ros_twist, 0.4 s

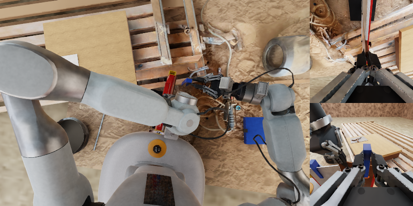R 412 -75 551, 10 97 -21, 99 -11 0, 14. L 358 -21 465, 30 3 -95, 11 99 7, 4. Camera 258 37 1233, 8 1 -100, 13 -99 0

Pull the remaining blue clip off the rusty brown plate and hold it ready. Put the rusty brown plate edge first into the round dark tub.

right_twist: {linear: {x: -0.059, y: -0.060, z: -0.036}, angular: {x: -0.01, y: 0.00, z: -0.01}}
right_gripper: {position: 0.000}
left_twist: {linear: {x: 0.004, y: -0.024, z: 0.115}, angular: {x: 0.00, y: 0.00, z: 0.00}}
left_gripper: {position: 0.000}
